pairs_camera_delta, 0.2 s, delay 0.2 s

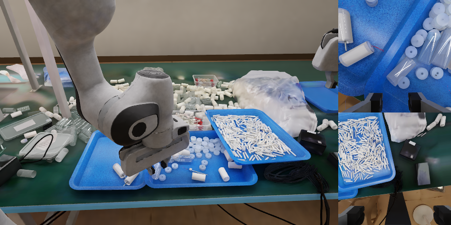R 445 -69 492, 0 87 49, 100 4 -7, 78. L -32 157 579, 1 85 53, 82 -31 49, 29. Camera 498, 0 -86 -52

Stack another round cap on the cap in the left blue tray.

L: position x=+15 y=+8 z=+8 rotation rx=+0.9 ry=-4.2 rz=-1.2 grip=+3
